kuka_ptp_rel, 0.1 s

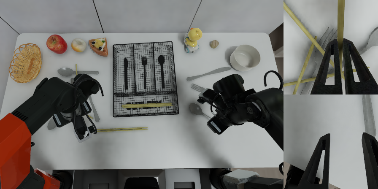R joints 19 96 -78 71 0 -21, 220 -266 97, 0 0 -100, 63 -78 0, 26. L joints -30 110 -90 78 13 118, 242 241 73, -5 26 -96, -50 83 25, 3. Camera 147 1 699, 27 -1 -96, -2 -100 1

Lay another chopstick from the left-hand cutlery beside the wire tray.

R: GRIP(25.9)
L: PTP_REL {A1 -0.22, A2 0.04, A3 -0.16, A4 0.04, A5 -0.20, A6 -0.36}
L: GRIP(0.0)
